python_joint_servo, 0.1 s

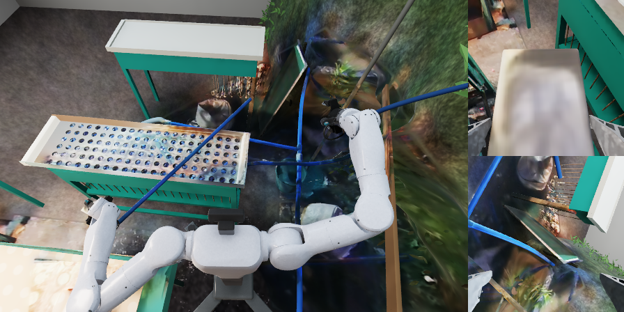R joints 68 -27 -60 -76 21 -20 50, 552 -415 436, 75 18 -64, 58 28 76, 82. L joints -8 40 16 -121 -124 22 63, 205 622 151, 27 57 -77, 90 -44 -1, 76. Camera -173 -39 1279, 52 2 -86, 1 -100 -2
right.servo_j([1.183, -0.473, -1.044, -1.319, 0.364, -0.341, 0.868])
right.gripper.move(0.082)
left.servo_j([-0.145, 0.703, 0.284, -2.114, -2.162, 0.386, 1.097])
left.gripper.move(0.076)

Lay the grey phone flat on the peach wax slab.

right.gripper.move(0.083)
left.servo_j([-0.086, 0.801, 0.256, -2.143, -2.141, 0.388, 1.047])
left.gripper.move(0.050)
